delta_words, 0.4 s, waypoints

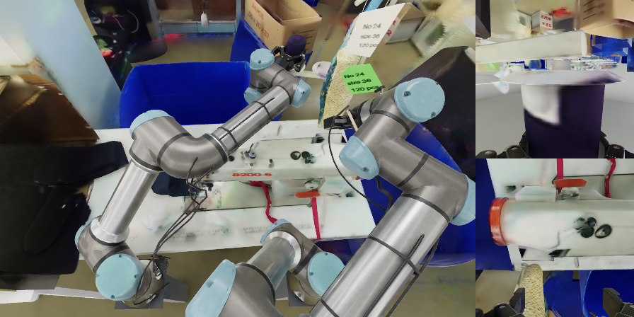R 321 576 461, 0 87 50, -100 2 -3, 88. L 244 628 897, 57 -7 82, -82 0 57, 71. Camera 1459, 1 86 52, 100 -2 0

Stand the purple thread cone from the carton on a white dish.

L left 1 down 7 near 1 tipaway 0 close 40
